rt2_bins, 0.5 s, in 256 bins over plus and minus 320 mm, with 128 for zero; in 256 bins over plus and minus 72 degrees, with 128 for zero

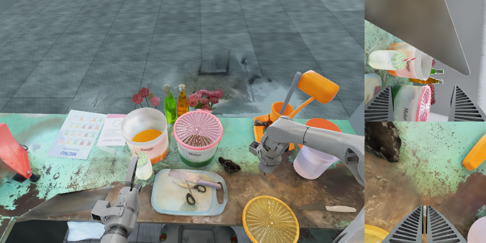R 512 -307 47, 15 -18 -97, 67 -70 24, 6. L 373 250 288, 95 -2 -31, 31 1 95, 119. Camera -30 49 1036, 66 4 -75, 3 -100 -3

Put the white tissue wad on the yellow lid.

0 91 127 124 121 143 175 246 128 128 128 128 128 128 2
